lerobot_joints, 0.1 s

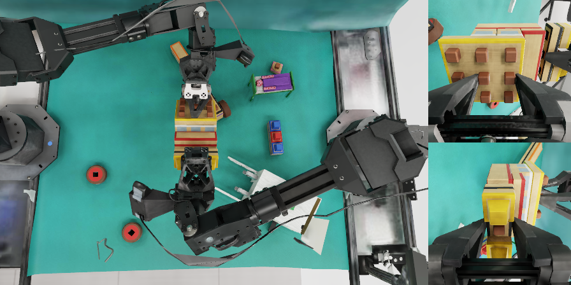R joints 24 33 -24 -42 99 24, -63 -5 189, 71 2 -70, 70 0 71, 31. L joints 23 34 -25 -41 99 22, 56 0 179, -70 1 -71, -71 -2 70, 45. Camera -145 -12 826, 18 -5 -98, 0 -100 5
{"right_j1.pos": 23.9, "right_j2.pos": 33.1, "right_j3.pos": -23.8, "right_j4.pos": -41.7, "right_j5.pos": 99.5, "right_j6.pos": 23.9, "right_grip.pos": 47, "left_j1.pos": 23.1, "left_j2.pos": 34.0, "left_j3.pos": -24.8, "left_j4.pos": -41.1, "left_j5.pos": 99.4, "left_j6.pos": 22.0, "left_grip.pos": 69}

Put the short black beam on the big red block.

{"right_j1.pos": 23.6, "right_j2.pos": 32.9, "right_j3.pos": -23.3, "right_j4.pos": -41.6, "right_j5.pos": 98.9, "right_j6.pos": 24.1, "right_grip.pos": 0, "left_j1.pos": 23.1, "left_j2.pos": 34.0, "left_j3.pos": -24.8, "left_j4.pos": -41.1, "left_j5.pos": 99.4, "left_j6.pos": 22.0, "left_grip.pos": 0}
